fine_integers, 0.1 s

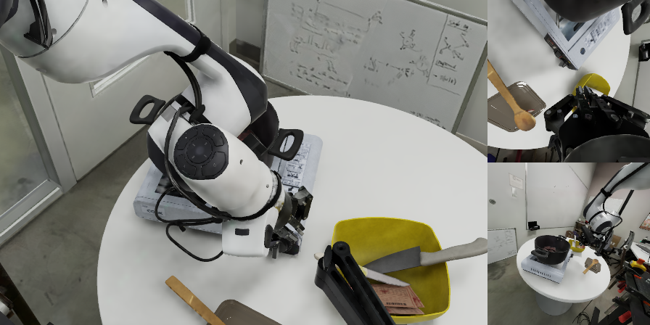R 577 -98 159, 47 -15 -87, 82 -31 49, 7. Camera 87 -369 941, 53 41 -74, 61 -79 0
57670,-9783,15918,22197,15454,4290,744

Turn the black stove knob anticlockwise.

57338,-9019,13761,18289,18085,3837,722
